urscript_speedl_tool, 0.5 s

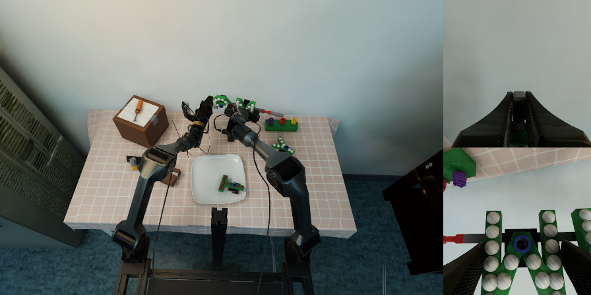R 115 815 722, 23 51 83, -96 0 27, 81. L -35 833 797, 32 -13 94, -4 -99 -12, 12. Camera 1019, 2 84 54, 100 -2 0

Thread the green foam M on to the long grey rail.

speedl(in_tool([-0.001, -0.009, 0.001, 0.00, 0.00, 0.00]), a=5) # right
rq_move(51) # right
speedl(in_tool([0.000, -0.001, 0.001, -0.06, -0.01, 0.02]), a=5) # left
rq_move(255) # left
